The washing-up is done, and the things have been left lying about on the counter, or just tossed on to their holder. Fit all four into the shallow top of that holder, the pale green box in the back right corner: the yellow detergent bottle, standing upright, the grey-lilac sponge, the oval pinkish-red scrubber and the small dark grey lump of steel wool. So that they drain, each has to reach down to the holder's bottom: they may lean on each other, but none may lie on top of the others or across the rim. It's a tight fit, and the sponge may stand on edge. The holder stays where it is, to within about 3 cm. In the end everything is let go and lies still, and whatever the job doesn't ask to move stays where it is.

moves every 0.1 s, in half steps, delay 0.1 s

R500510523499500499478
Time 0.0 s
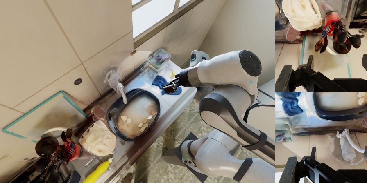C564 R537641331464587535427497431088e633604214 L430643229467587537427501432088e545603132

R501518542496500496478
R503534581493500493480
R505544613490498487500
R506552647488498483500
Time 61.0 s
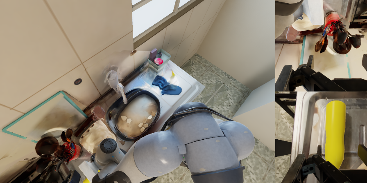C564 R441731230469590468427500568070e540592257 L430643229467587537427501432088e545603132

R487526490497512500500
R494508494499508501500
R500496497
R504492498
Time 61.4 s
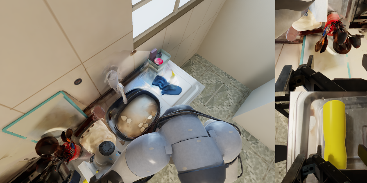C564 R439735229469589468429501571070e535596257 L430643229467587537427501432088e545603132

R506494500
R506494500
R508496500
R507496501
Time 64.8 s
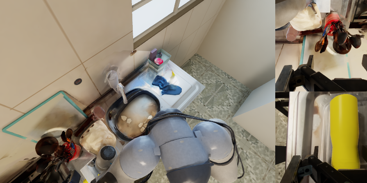C564 R439745225470590468429501570080e528603257 L430643229467587537427501432088e545603132

R475518503
R476514502
R477510503
R477510503
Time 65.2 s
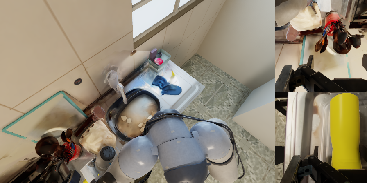C564 R439747224470590468429501570080e527604257 L430643229467587537427501432088e545603132

R479510505
R482510505
R486510503
R493506502
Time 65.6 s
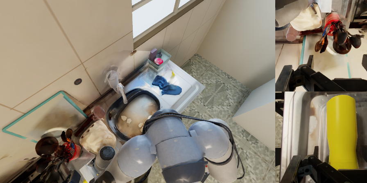C564 R437747225468589468430500571080e526605258 L430643229467587537427501432088e545603132

hold
hold
R503494497
R503494500
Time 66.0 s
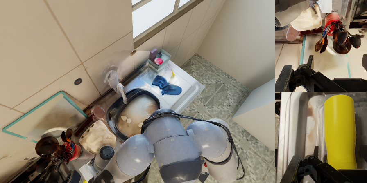C564 R436748225468589468430500571080e525607258 L430643229467587537427501432088e545603132

R503496500
R504496501
R504496501
R504496501
R504496501
R503496500
R503496500
R504496501
R504498501
R504498501
R506500500
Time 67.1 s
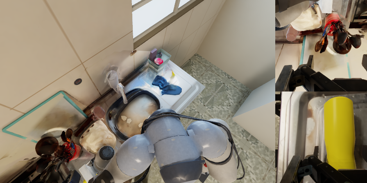C564 R435748225467589468430500571080e525606258 L430643229467587537427501432088e545603132

R506500500
R506502500
R506500500
hold
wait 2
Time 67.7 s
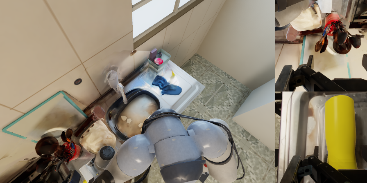C564 R436748225468589468430500571080e526606258 L430643229467587537427501432088e545603132

hold
R500502500499500499460
R500502500499500499460
R499502499499502499460
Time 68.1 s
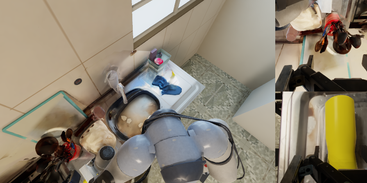C564 R436748225468589468430500571062e526606258 L430643229467587537427501432088e545603132

R497500500500502500466
R499500499500502500476
R497500497500502500476
R497500497500502500476
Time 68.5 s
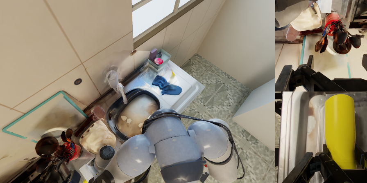C564 R436748225468589468430500571051e526606258 L430643229467587537427501432088e545603132

hold
hold
hold
hold
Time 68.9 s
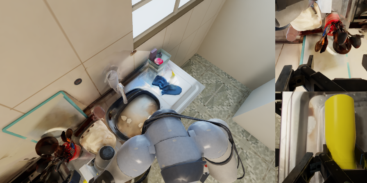C564 R436748225468589468430501572051e526606258 L430643229467587537427501432088e545603132

hold
hold
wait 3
R497500503
R496500504
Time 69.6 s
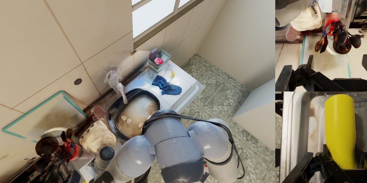C564 R436748225468589468430501572051e526605257 L430643229467587537427501432088e545603132

R496500504
R499484501
R501466499
R507436493
R514408488
R542384502504492501490
R573372523509486503490
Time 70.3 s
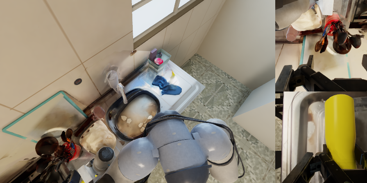C564 R435742224467589469431500573051e529602255 L430643229467587537427501432088e545603132

R612392566520476505490
R641416602527468507490
R660440625534462508490
R666452639538458509490
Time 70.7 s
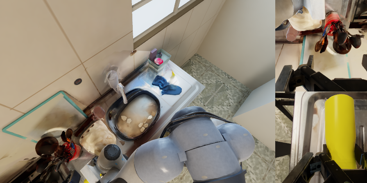C564 R448727234466590475424489564051e545589255 L430643229467587537427501432088e545603132

R663456642538458512490
R657452637537460513490
R648450634538460515490
R640446634537460516490
